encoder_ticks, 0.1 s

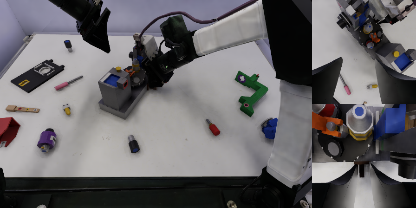R joints 28 114 73 -9 -22 -26, 400 -39 34, 35 60 -72, 87 -49 2, 25. L joints -15 118 113 -60 38 43, 429 108 175, 18 -67 -72, -93 -36 11, 71. Camera -85 -25 483, 64 -4 -76, -3 -100 3
2367,3345,2874,1945,1800,1757,25,1882,3386,3335,1363,2477,2539,71

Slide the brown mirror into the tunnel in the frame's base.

2364,3330,2865,1937,1796,1754,26,1913,3430,3377,1330,2417,2425,72
